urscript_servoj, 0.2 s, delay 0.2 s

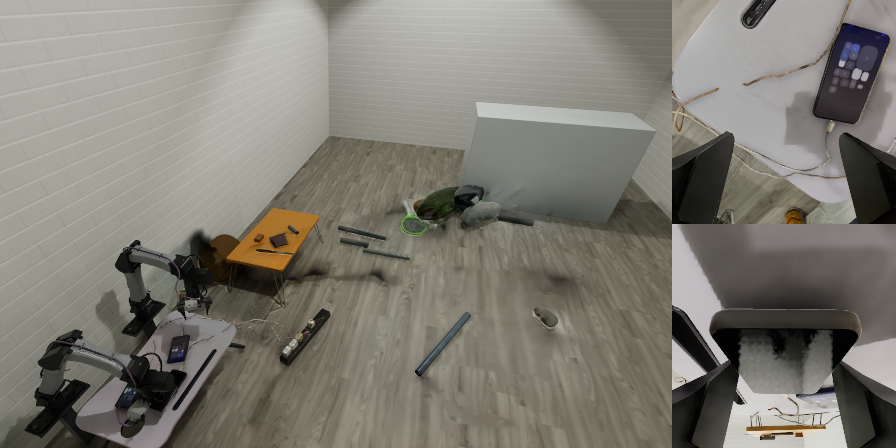R joints 16 121 84 -54 -10 104, 365 -61 282, -5 16 -99, -100 -3 4, 76. L joints 7 99 86 -64 27 50, 347 219 416, 26 -43 -87, -74 -66 11, 86. Camera 1237 -589 1611, -23 79 -56, 96 28 0
servoj([0.2756, 2.1072, 1.4743, -0.9380, -0.1712, 1.8226]) # right
rq_move(31) # right
servoj([0.1249, 1.7213, 1.4938, -1.1160, 0.4742, 0.8785]) # left
rq_move(2) # left

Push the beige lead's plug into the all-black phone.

servoj([0.2680, 2.1160, 1.4481, -0.8744, -0.1750, 1.8423]) # right
rq_move(80) # right
servoj([0.1262, 1.7041, 1.5165, -1.1534, 0.4889, 0.8988]) # left
rq_move(0) # left
